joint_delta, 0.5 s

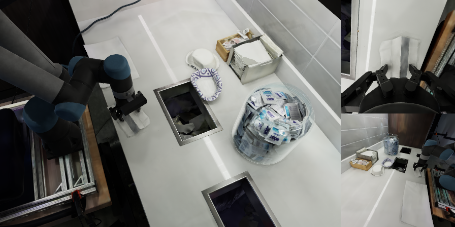R joints -211 -110 150 -130 -90 42, 285 -14 13, 0 -1 -100, -95 -31 0, 67. Camera 264 -575 896, 17 49 -85, 94 -33 0

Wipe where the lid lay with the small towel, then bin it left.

R498480488533501498438
